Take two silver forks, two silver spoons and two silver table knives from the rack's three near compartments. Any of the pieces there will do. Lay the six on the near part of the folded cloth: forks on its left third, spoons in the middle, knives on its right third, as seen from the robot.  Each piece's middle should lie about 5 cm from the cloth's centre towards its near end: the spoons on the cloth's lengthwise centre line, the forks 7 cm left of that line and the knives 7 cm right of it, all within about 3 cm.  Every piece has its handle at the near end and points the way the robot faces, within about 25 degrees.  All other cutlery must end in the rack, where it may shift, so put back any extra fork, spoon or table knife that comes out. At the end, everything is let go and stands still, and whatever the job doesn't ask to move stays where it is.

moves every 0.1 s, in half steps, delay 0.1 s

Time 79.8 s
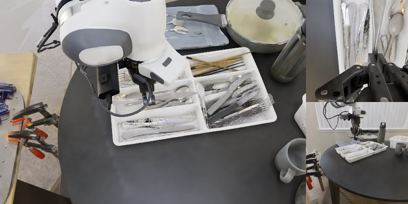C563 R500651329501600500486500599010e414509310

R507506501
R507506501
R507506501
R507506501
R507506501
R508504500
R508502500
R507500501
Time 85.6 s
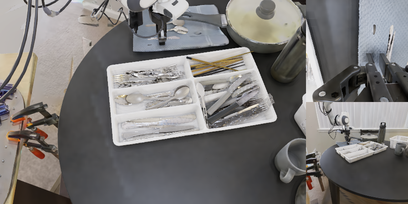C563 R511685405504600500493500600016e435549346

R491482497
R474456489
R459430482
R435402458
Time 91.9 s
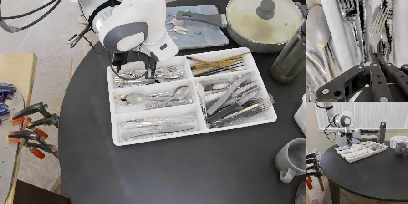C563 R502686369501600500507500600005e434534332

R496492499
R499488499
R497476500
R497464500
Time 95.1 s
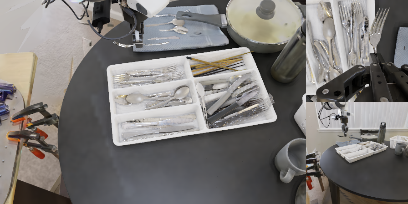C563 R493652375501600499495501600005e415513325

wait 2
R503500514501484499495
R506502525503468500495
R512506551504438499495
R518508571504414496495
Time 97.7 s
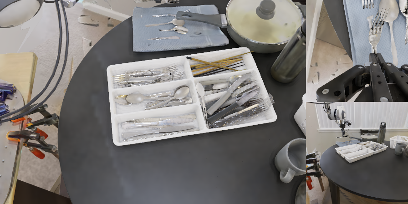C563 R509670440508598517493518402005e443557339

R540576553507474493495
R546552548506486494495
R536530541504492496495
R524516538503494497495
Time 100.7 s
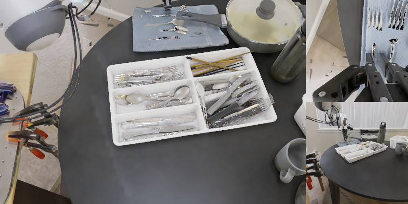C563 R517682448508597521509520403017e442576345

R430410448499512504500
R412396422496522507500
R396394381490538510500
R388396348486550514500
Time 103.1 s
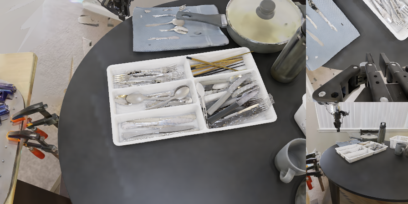C563 R482643394500600500440500420017e419513317

R504504501
R503504503
R503504503
R503504503
R503502503
R503502503
R501502501
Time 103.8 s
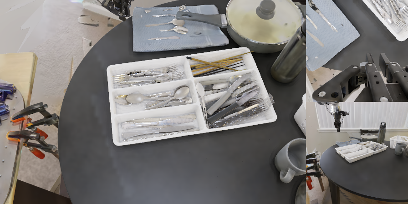C563 R483643394501600500441501419017e419513317

hold
hold
hold
hold
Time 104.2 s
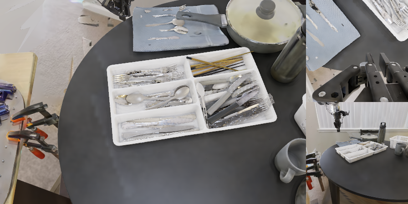C563 R483643394501600500441501419017e419513317

hold
hold
hold
hold
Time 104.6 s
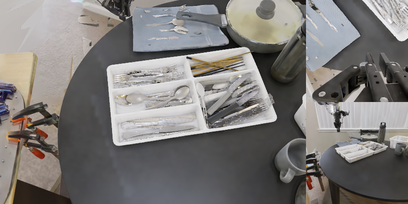C563 R483643394501600500441501419017e419513317

hold
hold
hold
hold
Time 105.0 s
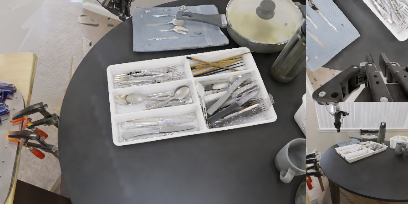C563 R483643394501600500441501419017e419513317

done
